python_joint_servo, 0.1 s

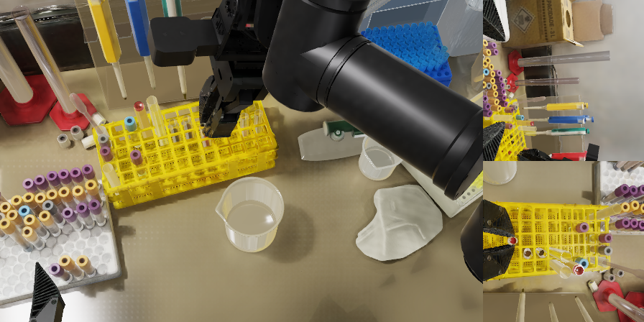R joints -68 -9 71 -50 1 27 70, 571 -14 82, -3 34 -94, 100 9 0, 11. L joints 45 11 9 -149 10 22 -3, 385 234 219, 97 -12 -23, -14 -99 -4, 95. Camera 165 6 833, 41 -7 -91, -16 -99 0
right.servo_j([-1.194, -0.164, 1.239, -0.865, 0.022, 0.470, 1.224])
right.gripper.move(0.011)
left.servo_j([0.791, 0.195, 0.149, -2.609, 0.182, 0.391, -0.047])
left.gripper.move(0.095)

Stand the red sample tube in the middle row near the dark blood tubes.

right.servo_j([-1.192, -0.165, 1.241, -0.867, 0.022, 0.471, 1.222])
right.gripper.move(0.007)
